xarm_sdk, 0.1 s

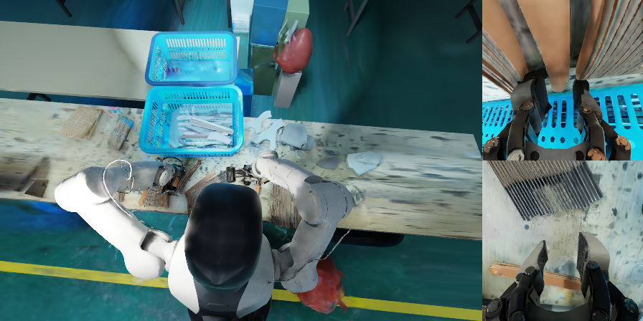R 353 -23 90, -3 50 -87, 99 13 4, 37. L 400 301 17, 41 -12 -91, 28 96 0, 29. Camera 77 -45 1072, 35 2 -94, 8 -100 1
right.set_servo_cartesian([352.8, -23.0, 90.5, 177.5, -29.9, 99.0])
right.set_gripper_position(263)
left.set_servo_cartesian([399.7, 300.5, 17.2, -179.9, 25.1, 163.6])
left.set_gripper_position(207)

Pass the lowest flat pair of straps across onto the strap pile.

right.set_servo_cartesian([352.8, -22.9, 90.5, 177.5, -29.9, 99.0])
right.set_gripper_position(268)
left.set_servo_cartesian([400.8, 300.4, 15.0, -180.0, 25.1, 164.5])
